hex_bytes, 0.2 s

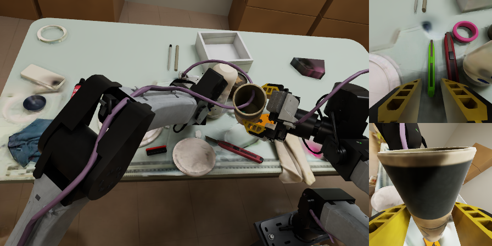R 220 430 380, -82 26 52, 30 -57 76, 66. L 80 585 478, -3 77 63, 100 1 4, 33. Camera 604, 11 80 59, 99 -14 0

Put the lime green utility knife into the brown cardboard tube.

800800800800800800BB58067FC7FE7FD7FC80AA49
